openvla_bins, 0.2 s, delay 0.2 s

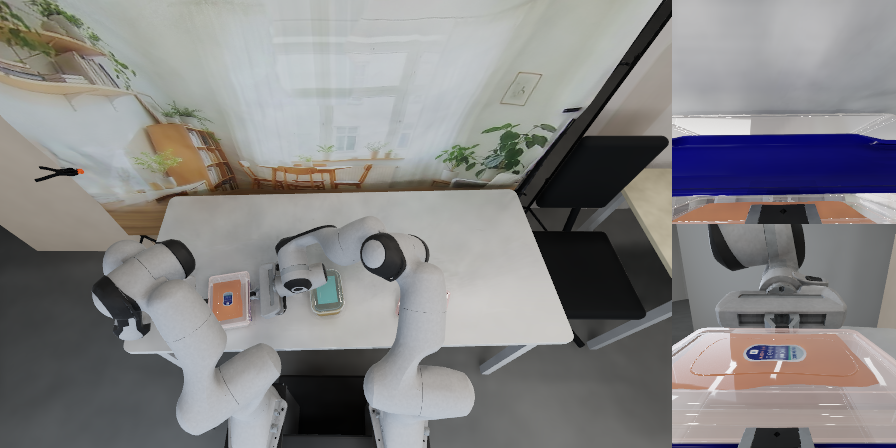R -301 257 1269, -93 31 20, -16 -82 55, 0. L -472 282 1259, 94 3 34, -18 -82 55, 0. Camera 1255, -1 -57 -82

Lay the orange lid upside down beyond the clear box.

124 129 127 128 128 128 0 132 128 129 128 128 128 0
